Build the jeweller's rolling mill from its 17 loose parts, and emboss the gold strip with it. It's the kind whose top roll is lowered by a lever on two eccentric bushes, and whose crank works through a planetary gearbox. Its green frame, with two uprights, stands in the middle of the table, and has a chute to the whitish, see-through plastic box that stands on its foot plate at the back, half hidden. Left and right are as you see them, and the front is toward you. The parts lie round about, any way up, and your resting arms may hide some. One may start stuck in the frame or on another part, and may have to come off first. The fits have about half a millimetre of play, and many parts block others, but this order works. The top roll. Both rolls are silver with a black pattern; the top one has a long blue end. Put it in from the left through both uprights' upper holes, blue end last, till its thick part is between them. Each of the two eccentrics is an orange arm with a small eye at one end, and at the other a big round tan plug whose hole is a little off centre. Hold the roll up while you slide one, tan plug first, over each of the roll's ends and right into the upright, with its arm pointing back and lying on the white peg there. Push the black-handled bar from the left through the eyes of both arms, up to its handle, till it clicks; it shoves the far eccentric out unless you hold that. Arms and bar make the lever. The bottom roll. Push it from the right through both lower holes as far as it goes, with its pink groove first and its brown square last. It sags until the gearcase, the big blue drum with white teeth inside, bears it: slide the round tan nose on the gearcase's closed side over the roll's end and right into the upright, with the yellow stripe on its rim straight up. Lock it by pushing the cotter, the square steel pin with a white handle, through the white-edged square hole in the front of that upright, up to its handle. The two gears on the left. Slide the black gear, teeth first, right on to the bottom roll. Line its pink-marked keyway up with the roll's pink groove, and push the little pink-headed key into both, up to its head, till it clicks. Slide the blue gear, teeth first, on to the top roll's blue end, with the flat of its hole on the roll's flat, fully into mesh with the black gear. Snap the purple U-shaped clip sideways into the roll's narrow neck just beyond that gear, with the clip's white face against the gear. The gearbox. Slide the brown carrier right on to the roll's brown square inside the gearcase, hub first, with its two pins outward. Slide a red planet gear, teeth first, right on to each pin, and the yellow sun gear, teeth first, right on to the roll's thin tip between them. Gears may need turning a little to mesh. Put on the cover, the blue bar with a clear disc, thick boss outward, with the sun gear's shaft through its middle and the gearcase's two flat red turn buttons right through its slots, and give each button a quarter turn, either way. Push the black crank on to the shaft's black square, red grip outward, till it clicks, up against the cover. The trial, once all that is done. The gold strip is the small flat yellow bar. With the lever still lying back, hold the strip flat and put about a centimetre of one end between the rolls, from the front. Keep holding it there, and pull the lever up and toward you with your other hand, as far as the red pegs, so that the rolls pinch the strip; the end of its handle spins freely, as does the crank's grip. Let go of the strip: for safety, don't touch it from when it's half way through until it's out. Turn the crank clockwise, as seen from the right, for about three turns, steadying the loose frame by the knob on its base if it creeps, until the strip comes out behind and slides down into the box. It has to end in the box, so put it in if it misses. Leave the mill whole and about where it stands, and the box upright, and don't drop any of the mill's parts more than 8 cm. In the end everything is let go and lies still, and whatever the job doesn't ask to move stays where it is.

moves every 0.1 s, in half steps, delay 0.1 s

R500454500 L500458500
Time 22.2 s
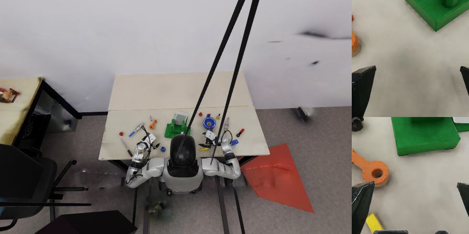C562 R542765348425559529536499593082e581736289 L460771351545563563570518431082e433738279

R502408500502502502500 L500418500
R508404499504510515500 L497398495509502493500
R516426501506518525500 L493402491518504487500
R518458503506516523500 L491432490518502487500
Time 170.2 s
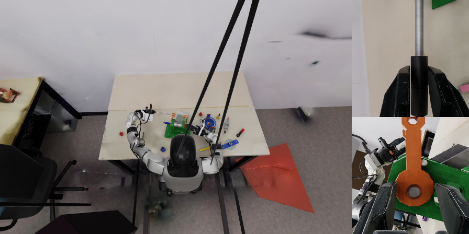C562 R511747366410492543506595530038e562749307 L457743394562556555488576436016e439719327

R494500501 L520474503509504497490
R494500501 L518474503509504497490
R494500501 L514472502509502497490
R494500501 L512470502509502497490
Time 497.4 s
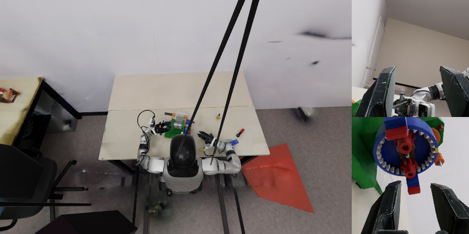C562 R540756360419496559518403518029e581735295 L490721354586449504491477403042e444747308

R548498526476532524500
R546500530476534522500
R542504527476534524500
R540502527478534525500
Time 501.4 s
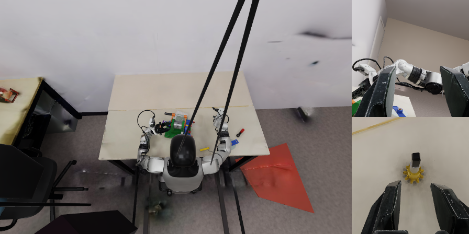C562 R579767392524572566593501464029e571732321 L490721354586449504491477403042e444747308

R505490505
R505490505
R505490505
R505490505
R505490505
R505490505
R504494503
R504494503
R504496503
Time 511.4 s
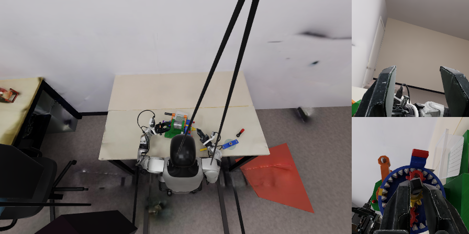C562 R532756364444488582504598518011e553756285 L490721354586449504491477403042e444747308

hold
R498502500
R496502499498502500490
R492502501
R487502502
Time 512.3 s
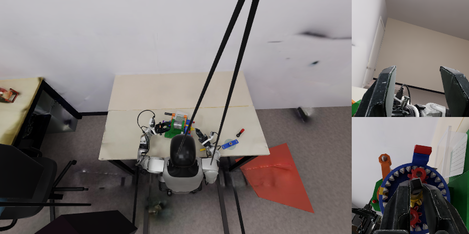C562 R529756364445487582503598517011e550756285 L490721354586449504491477403042e444747308

R487506502
R487504502
R487502502
R489504502
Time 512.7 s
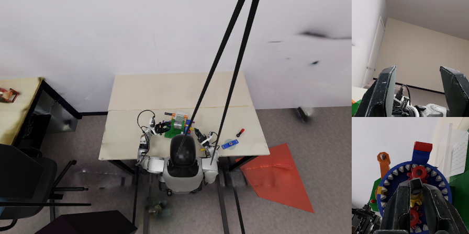C562 R528756364445487583503598517011e549757285 L490721354586449504491477403042e444747308

R487502504
R485504504
R481502505500498500490
R479500505
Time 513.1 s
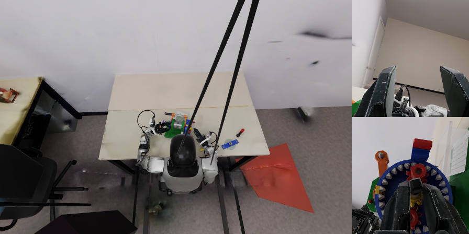C562 R526756365445488583503599517012e548757285 L490721354586449504491477403042e444747308

R483500503
R487500502
R492500501
R494500501
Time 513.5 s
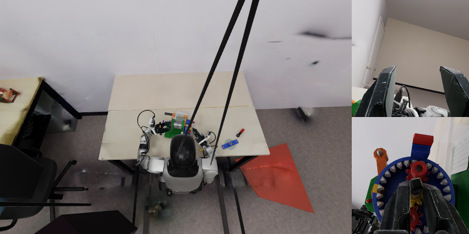C562 R524756365445487583503599517012e547757285 L490721354586449504491477403042e444747308

R494500501
R494500501
R494500501
R496500501
R496500501
R496500499
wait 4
R494500501
R490500500500496498490
R492498501
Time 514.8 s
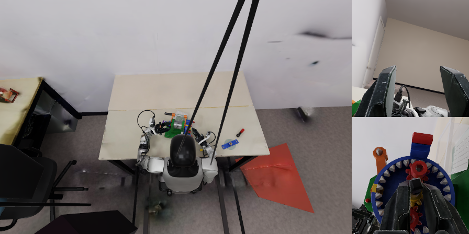C562 R524756365445488583503598517012e547757285 L490721354586449504491477403042e444747308

R492498501
R494498501
R494498501
R494498501
R494498501
R494498501
R494498499
R494498499
R496500501
R498500502
R496500499500498500526
R496500499500500500526
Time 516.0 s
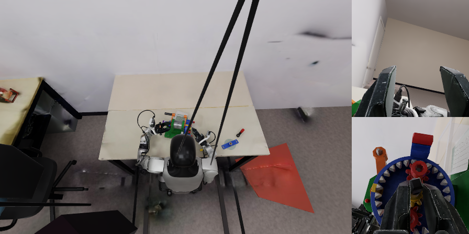C562 R524756365444488582504598517017e547757285 L490721354586449504491477403042e444747308

R500500502500500500520
R504502503
R506502501
R506504501
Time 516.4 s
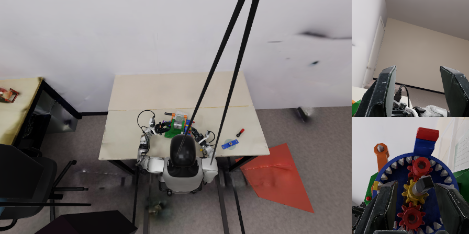C562 R523756365443487581504598518036e547757285 L490721354586449504491477403042e444747308

R506504501
R517508485 L502498514506488511500
R528510468 L503498529512478522500
R534510455 L503496539519472532500
R540502456 L503496543521472534500
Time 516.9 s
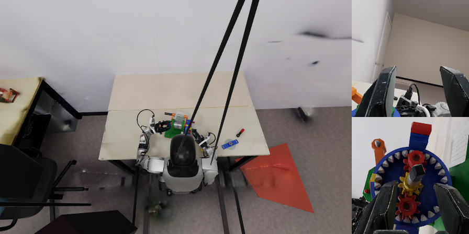C562 R525758360442489581504599517036e549756283 L491721358590458511503481402042e443745310

R546504469496494487506 L500498545521472534500
R549504484488488476506 L499498544523472532500
R554506491483482467500 L497500544525474533490
R554506493481482468500 L495500544525474533490
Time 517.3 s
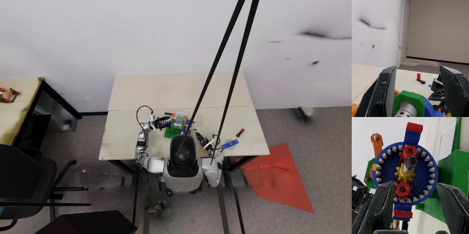C562 R532759356435501576516598513042e558753281 L491721366594474521520496402038e441742313

R558508494481482466500 L490504547525474533494
R558508492481484468500 L488510547525476535500
R560508492481484466500 L486512546528478535500
R560506494481484468500e551462535 L484514546528480535500
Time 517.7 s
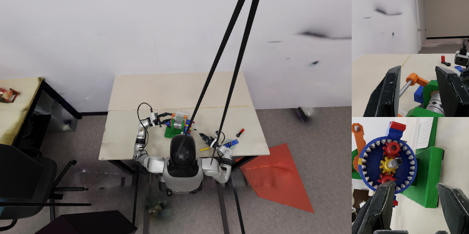C562 R540761353427524564536593505042e570747286 L489723374595489530532516407033e440739316

R562504496481484466500e549456537 L482514546531482534500
R562506494481484466500 L480514543531484534500
R564508493482484464500 L479512537533486534500
R560510492481484466500 L478512533532488536500
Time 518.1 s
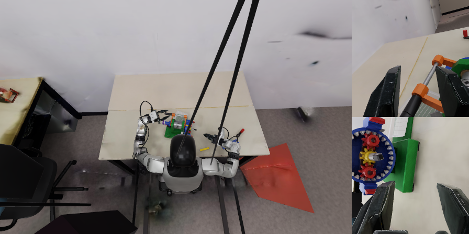C562 R548762352427544552553585503042e577740292 L486725380593500537535536413033e440736319

R562510492481484466500 L477510529532488536500
R562510492482484464500e536422528 L477510527535490534500
R562508494482484464500e531418530 L478510521535494534500
R560510494482484464500 L477512516535496534500
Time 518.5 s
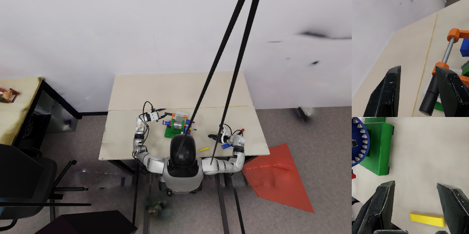C562 R558764350432564535569572502042e584730298 L482728385589511544530558424033e440734321

R559508498484484465500 L476518510534498536500
R566510495484486463500 L475522506534500536500
R568510493482486460500 L473528502532504538500
R570508494484484461500 L472532497530506538500
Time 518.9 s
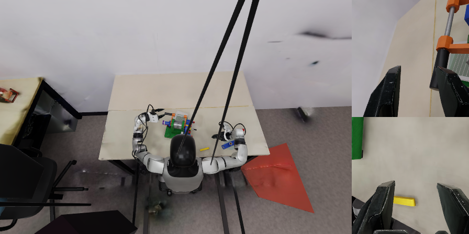C562 R566765348443580519582557507042e586719305 L478732387586520547516576437033e440732321

R573510490483484459500 L471538493530508540500
R572508492483484459500 L471540491528508539500
R572506494485484459500 L481524495520506526500
R577508491483486457500 L490508498510502512500
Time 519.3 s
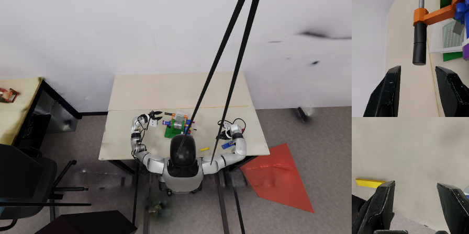C562 R576766347463593500592537515042e584713312 L472740385582533547493587451033e439731322

R572506492485484459500 L498496502
R570504494485484459500 L499494504
R553500499493490472500 L497494504
R549498500494492475500 L497496504
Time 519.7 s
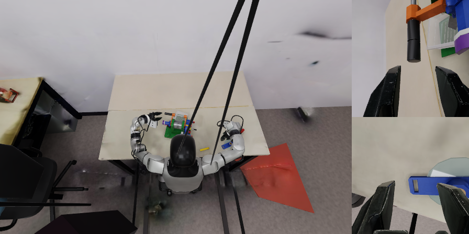C562 R584768345482598488595521523042e582711316 L472740385582533547492588452033e439731322

R546496502494492475500 L497494504
R548494506494490475500 L498494502
R537494506499496482500 L498494502
R534492506501498484500 L497494504
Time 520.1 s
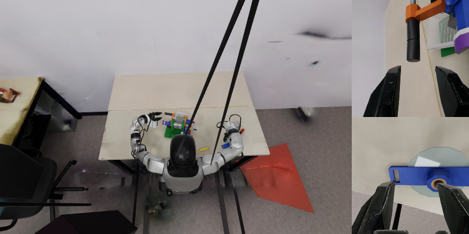C562 R590769344496598479595510531042e581711318 L472740385582533547492588452033e439731322

R531492507503498484500 L497494504
R531492507501496484500 L497494504
R531490509501496484500 L498494502
R531490509501496484500 L498494502
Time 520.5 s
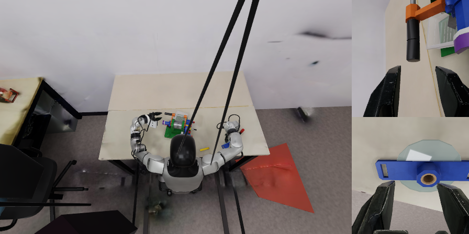C562 R593769343504597476594505535042e580711319 L472740385582533547492587452033e439731322

R531490509502498486500 L498494502
R523490510504500490500 L497494504
R518488511505502493500 L497494504
R514488513507504495500 L498494502
